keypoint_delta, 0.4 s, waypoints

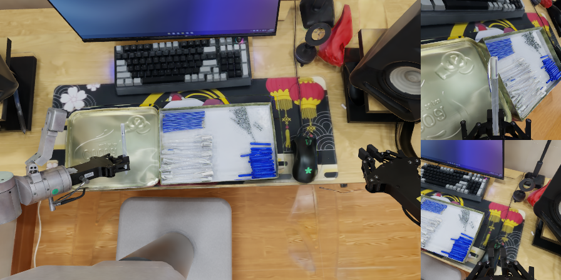R 271 492 92, -29 61 74, 93 -1 38, 9. L -220 693 116, 66 64 39, 75 -56 -36, 8. Camera 768, -1 97 23, 100 1 0

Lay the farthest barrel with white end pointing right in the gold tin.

R500500500504500502495500498 L497515474490476542502469533
